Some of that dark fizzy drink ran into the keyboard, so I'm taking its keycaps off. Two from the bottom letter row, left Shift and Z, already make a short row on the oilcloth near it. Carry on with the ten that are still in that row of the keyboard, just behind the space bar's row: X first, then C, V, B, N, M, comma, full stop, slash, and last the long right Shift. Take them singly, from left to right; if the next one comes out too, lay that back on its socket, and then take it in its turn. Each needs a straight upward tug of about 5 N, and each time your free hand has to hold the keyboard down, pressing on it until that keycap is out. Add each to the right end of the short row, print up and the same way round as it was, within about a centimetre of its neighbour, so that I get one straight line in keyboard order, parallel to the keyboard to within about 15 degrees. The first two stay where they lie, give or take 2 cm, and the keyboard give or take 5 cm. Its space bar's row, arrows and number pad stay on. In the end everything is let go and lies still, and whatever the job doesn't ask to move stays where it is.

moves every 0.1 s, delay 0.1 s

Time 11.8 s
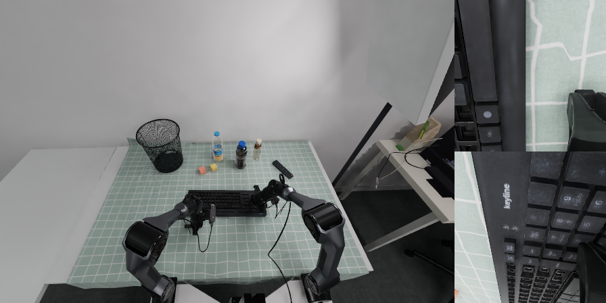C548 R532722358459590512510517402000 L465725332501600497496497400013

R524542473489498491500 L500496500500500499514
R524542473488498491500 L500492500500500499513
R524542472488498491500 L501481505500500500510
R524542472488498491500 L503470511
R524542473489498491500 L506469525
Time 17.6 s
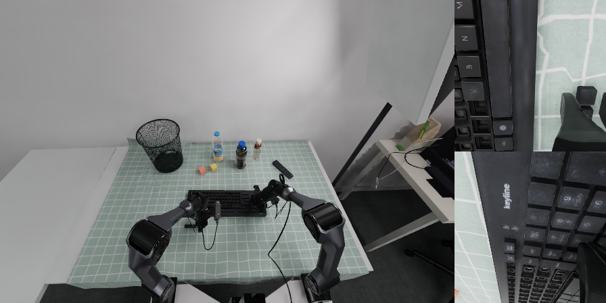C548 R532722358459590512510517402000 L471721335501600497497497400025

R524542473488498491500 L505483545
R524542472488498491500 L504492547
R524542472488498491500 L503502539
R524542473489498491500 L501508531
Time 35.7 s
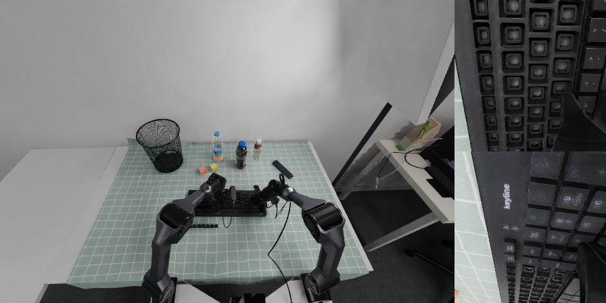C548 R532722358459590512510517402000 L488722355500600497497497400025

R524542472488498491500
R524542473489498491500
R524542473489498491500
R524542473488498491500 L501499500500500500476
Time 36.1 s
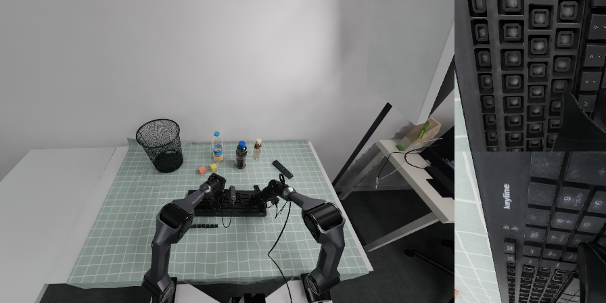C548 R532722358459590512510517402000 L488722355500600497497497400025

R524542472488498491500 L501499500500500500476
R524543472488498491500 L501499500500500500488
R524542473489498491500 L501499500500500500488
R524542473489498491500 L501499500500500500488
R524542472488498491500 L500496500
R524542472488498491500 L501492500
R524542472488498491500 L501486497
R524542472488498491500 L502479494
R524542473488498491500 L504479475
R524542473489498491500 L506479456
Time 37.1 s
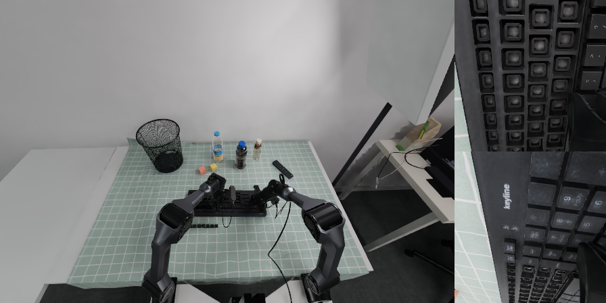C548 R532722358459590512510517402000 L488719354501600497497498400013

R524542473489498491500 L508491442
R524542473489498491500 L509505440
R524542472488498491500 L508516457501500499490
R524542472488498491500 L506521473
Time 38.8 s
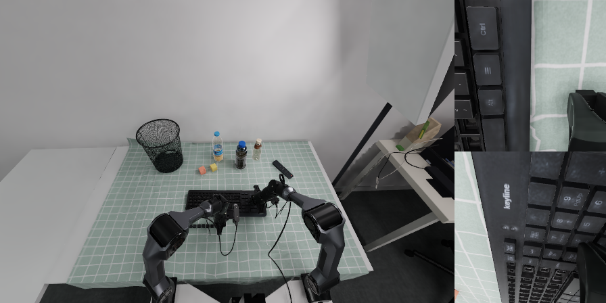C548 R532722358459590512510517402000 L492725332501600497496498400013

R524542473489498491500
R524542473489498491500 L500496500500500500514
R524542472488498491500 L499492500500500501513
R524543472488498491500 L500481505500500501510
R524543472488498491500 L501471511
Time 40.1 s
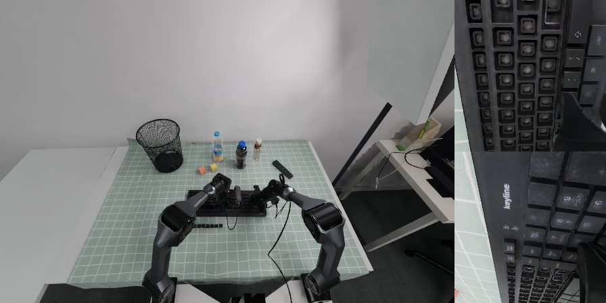C548 R532722358459590512510517402000 L494719354501600498497498400025

R524543472488498491500 L496507504
R524542472488498491500 L497505504
R524542472488498491500 L497503504
R524543472488498491500 L497501503
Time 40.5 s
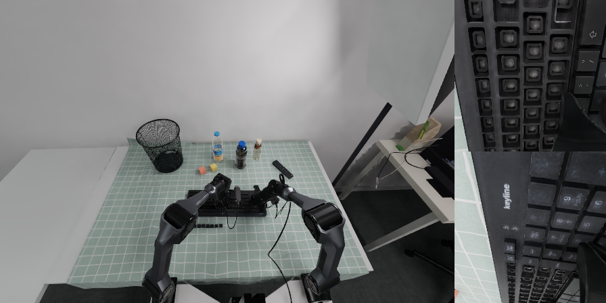C548 R532722358459590512510517402000 L494721354500600497497497400025

R524542473488498491500 L496500503
R524542472488498491500 L496499503
R524542473488498491500 L496499503
R524542473489498491500 L496499503
R524542473489498491500 L497499502
R524542473489498491500 L498499501
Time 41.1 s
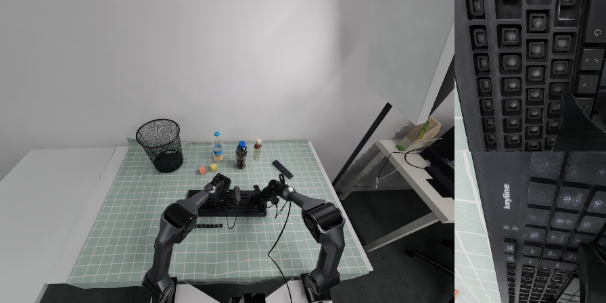C548 R532722358459590512510517402000 L493722355500600497497497400025

R524542472488498491500
R524543472488498491500
R524542472488498491500
R524542472488498491500
R524542472488498491500 L500499500500499499476
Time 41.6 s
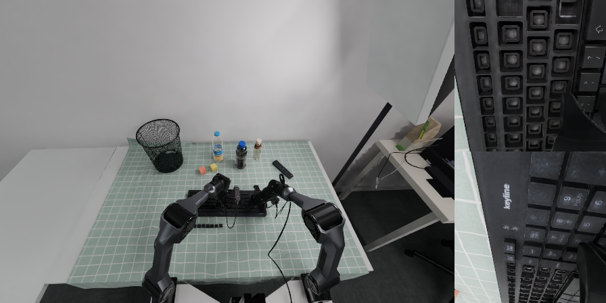C548 R532722358459590512510517402000 L493722355500600497497497400025

R524542473488498491500 L501499501500499499476
R524542473489498491500 L501499500500500500488
R524542473489498491500 L500499500500500500488
R524542473489498491500 L500499500500500500488
R524542472488498491500 L501496500
R524543472488498491500 L500492500
R524542472488498491500 L501485497
R524542472488498491500 L502479494
R524542472488498491500 L505479474
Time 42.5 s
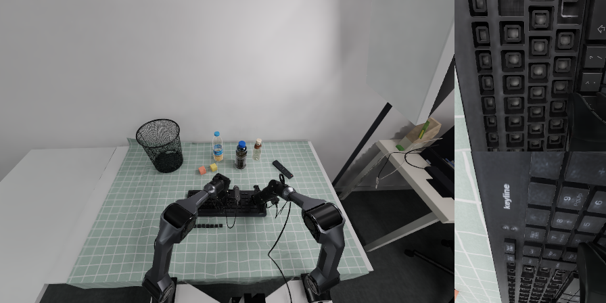C548 R532722358459590512510517402000 L493722355501600497497497400013

R524542473488498491500 L508480456
R524542473489498491500 L512494442
R524542473489498491500 L513507439
R524542473489498491500 L511517456
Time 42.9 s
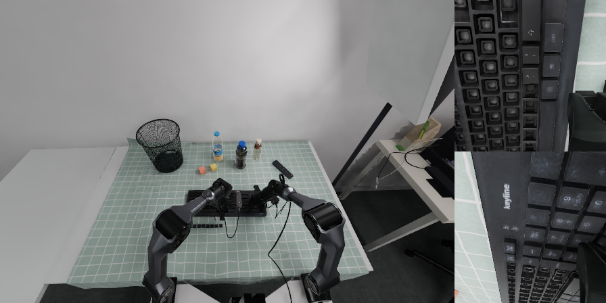C548 R532722358459590512510517402000 L495716341500600497496497400013

R524542472488498491500 L508523473
R524543472488498491500 L506522488
R524542472488498492500 L504518495
R524542472488498491500 L503514498
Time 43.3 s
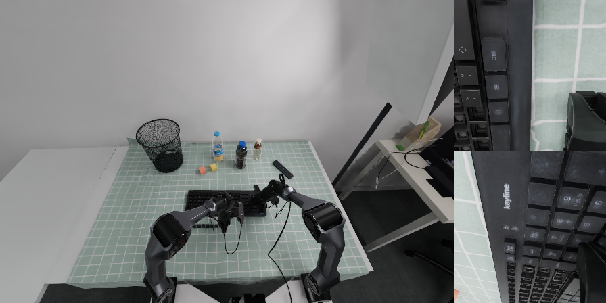C548 R532722358459590512510517402000 L497722333501600497497497400013

R524542472488498491500 L502512498
R524542473488498491500 L502509498
R524542473489498491500 L502506498
R524542473489498491500 L502505497
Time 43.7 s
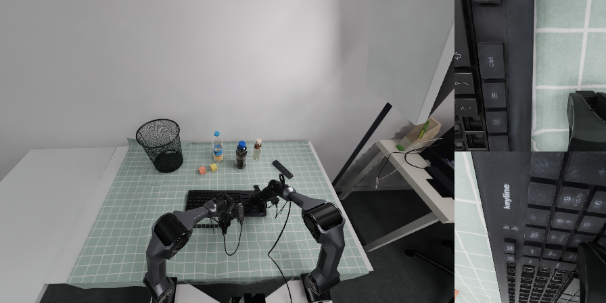C548 R532722358459590512510517402000 L497724333501600498497498400013

R524542473489498491500 L502504497
R524542472488498491500 L501504497
R524542472488498491500 L501504497
R524542472488498491500 L501504498
R524543472488498491500 L501502499
R524542472488498491500
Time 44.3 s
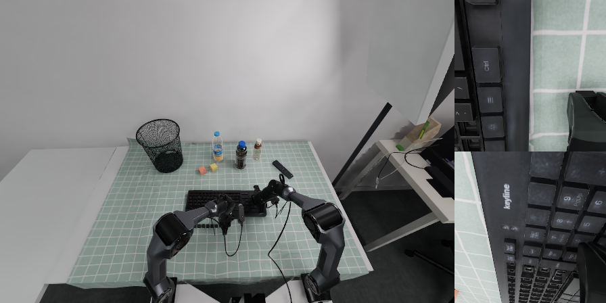C548 R532722358459590512510517402000 L497726332501600497497497400013

R524542473488498491500
R524542473488498491500
R524542473489498491500 L500496500500501500514
R524542473489498491500 L500492500500501500513
R524543473489498491500 L500481505500500500510
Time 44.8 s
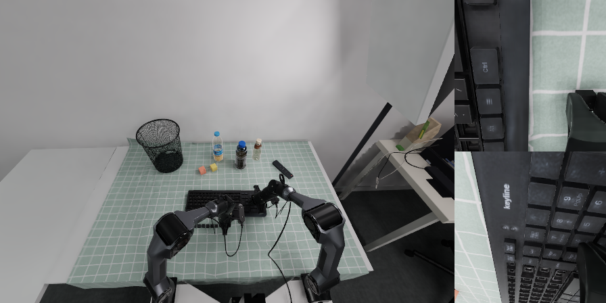C548 R532722358459590512510517402000 L497726332500600497497497400020

R524543472488498491500 L501470511
R524542472488498491500 L501468526
R524542472488498491500 L500472538
R524543472488498491500 L498482547
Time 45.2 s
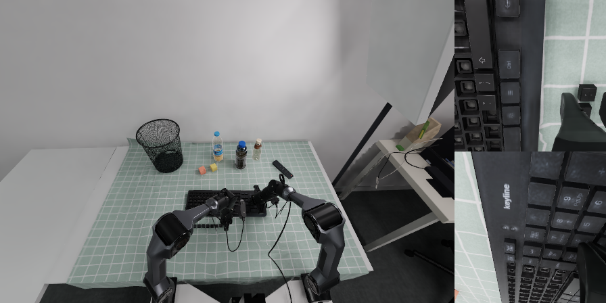C548 R532722358459590512510517402000 L499717339502600499497499400025

R524542472488498491500 L496491549
R524542472488498491500 L496501541
R524542473488498491500 L496507533
R524542473489498491500 L496510519
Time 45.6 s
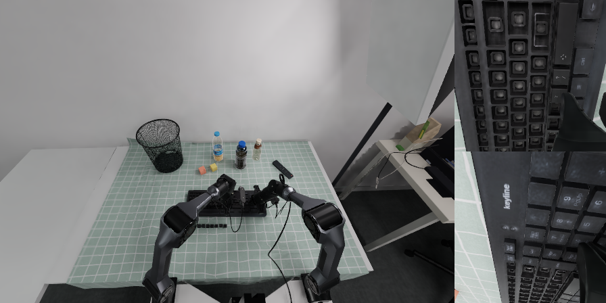C548 R532722358459590512510517402000 L499717352501600499497499400025

R524542473489498491500 L497511509
R524542473489498491500 L497508504
R524542472488498491500 L498506503
R524543472488498491500 L498503503
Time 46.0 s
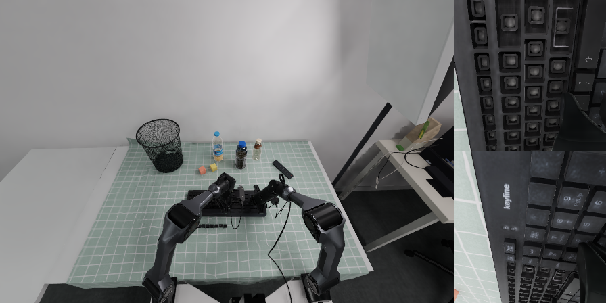C548 R532722358459590512510517402000 L498721354500600497497497400025

R524542472488498491500 L498502502
R524542472488498491500 L497500502
R524542472488498491500 L497500502
R524542473488498491500 L497500502
R524542473489498491500 L497500502
R524542473489498491500 L497500502
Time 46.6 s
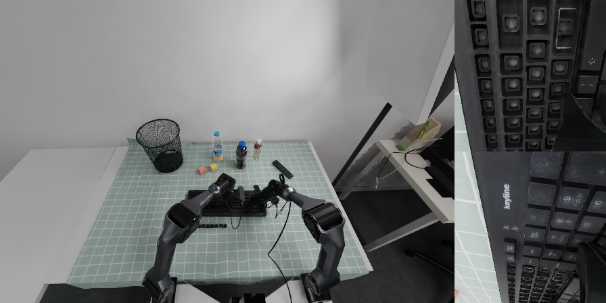C548 R532722358459590512510517402000 L498722355500600497497497400025

R524542473489498491500
R524543472488498491500
R524543472488498491500
R524542472488498491500
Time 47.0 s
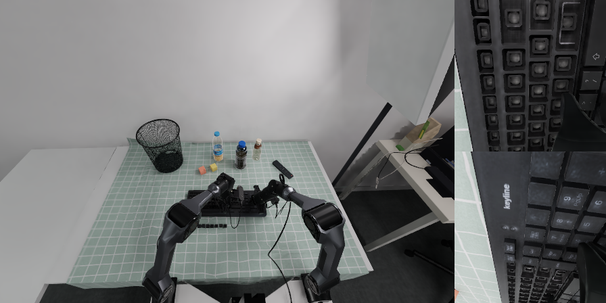C548 R532722358459590512510517402000 L497722355500600497496497400025

R524542472488498491500
R524542472488498491500 L501500499500499500476
R524542472488498491500 L501500500500499499476
R524542473488498491500 L501499500500500499488
R524542473489498491500 L501500500500500500488
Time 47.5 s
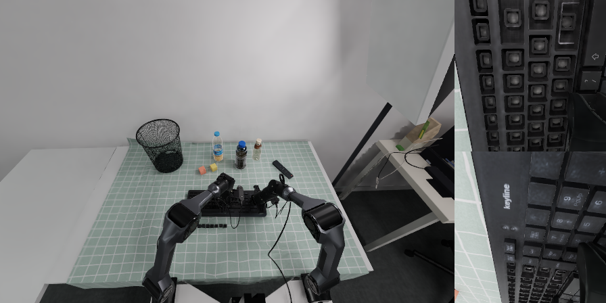C548 R532722358459590512509517402000 L497722355500600497496497400013

R524542473489498491500 L501500500500500500488
R524542473489498491500 L501496500
R524542472488498491500 L500492500
R524543472488498491500 L501486496
R524542472488498491500 L502480494
R524542472488498491500 L507479475
R524542472488498491500 L509479456
R524542473488498491500 L513488441
R524542473489498491500 L514501438
R524542473489498491500 L512513455
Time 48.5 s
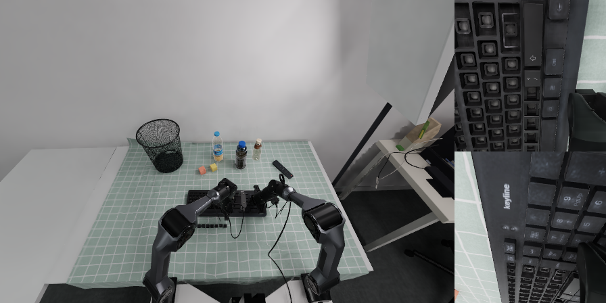C548 R532722358459590512509517402000 L500717342500600497496497400013

R524542473489498491500 L509519471
R524543472488498491500 L506518487
R524543472488498491500 L504515495
R524542472488498491500 L503511498
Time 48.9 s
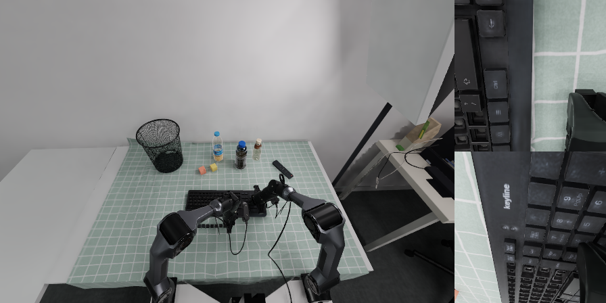C548 R532722358459590512509517402000 L502723333500600497497497400013

R524542472488498491500 L502509498
R524542472488498491500 L501506498
R524542472488498491500 L501503498
R524542473489498491500 L501501497
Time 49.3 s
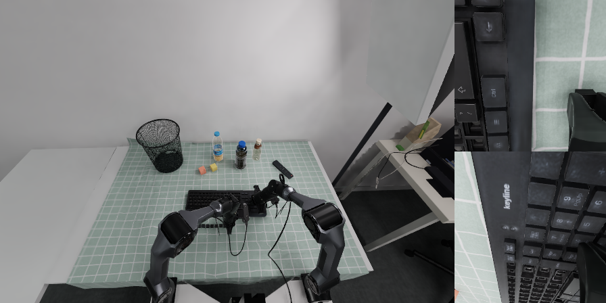C548 R532722358459590512509517402000 L502725333501600498497498400013

R524543473489498491500 L501501497
R524542473488498491500 L501501497
R524542472488498491500 L501501498
R524542472488498491500
R524542473489498491500
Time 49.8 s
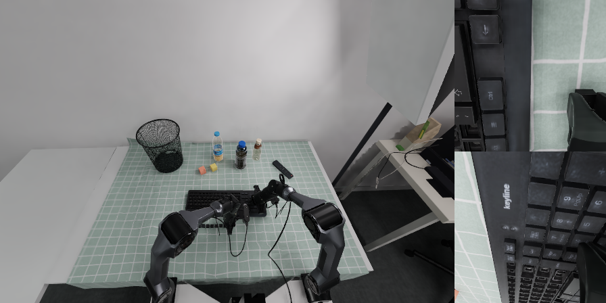C548 R532722358459590512509517402000 L503725332501600497497497400013

R524542473489498491500
R524542473488498491500
R524542472488498491500 L500496500500501500514
R524542472488498491500 L500491500500501500513
R524542473489498491500 L500481506500500499510
R524542473489498491500 L500470511
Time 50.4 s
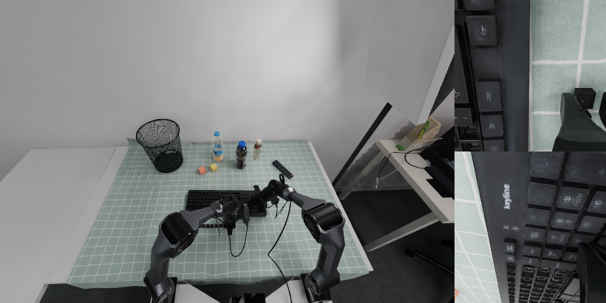C548 R532722358459590512509517402000 L503725332500600497497497400025

R524542473488498491500 L501469527
R524542472488498491500 L499472539
R524542472488498491500 L497483547
R524542473489498491500 L496492549
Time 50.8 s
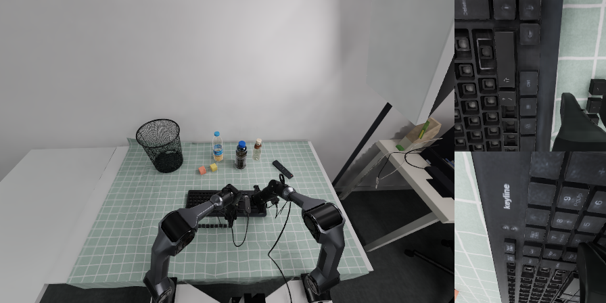C548 R532722358459590512509517402000 L504717341502600499497499400025

R524542473489498491500 L496501541
R524542473488498491500 L497507534
R524542472488498491500 L497510519
R524542472488498491500 L498512509
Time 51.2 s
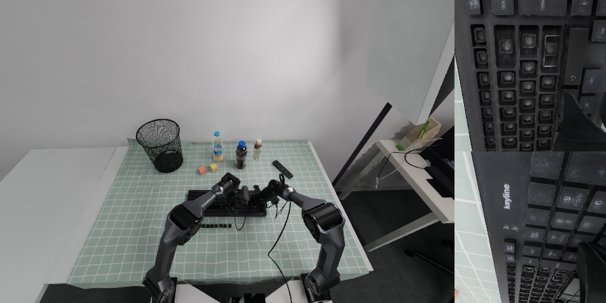C548 R532722358459590512509517402000 L503718354501600498497498400025

R524542473489498491500 L498508504
R524542473489498491500 L499506503
R524542473488498491500 L499504503
R524542472488498491500 L499502503
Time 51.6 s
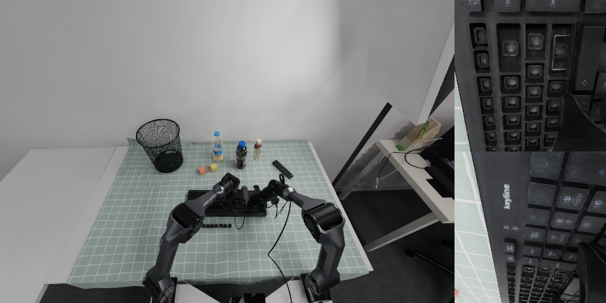C548 R532722358459590512509517402000 L503721354500600497497497400025

R524542472488498491500 L499501503
R524542473489498491500 L499500502
R524542473489498491500 L498499502
R524542473488498491500 L499499502
R524542472488498491500 L499499502
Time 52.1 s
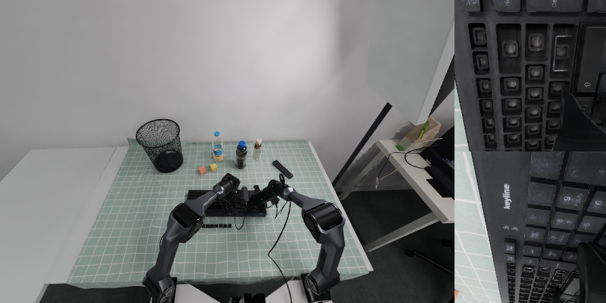C548 R532722358459590512509517402000 L502722355500600497496497400025

R524542472488498491500
R524542473489498491500
R524542473489498491500
R524542473488498491500
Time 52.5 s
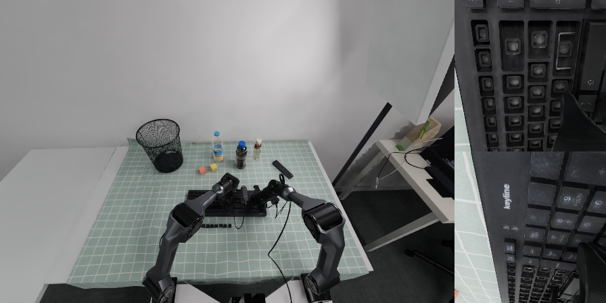C548 R532722358459590512509517402000 L502722355500600497496497400025

R524542472488498491500 L500499500500499500476
R524542472488498491500 L500499500500499500476
R524542473489498491500 L500499500500499500488
R524542473489498491500 L500499500500500500488
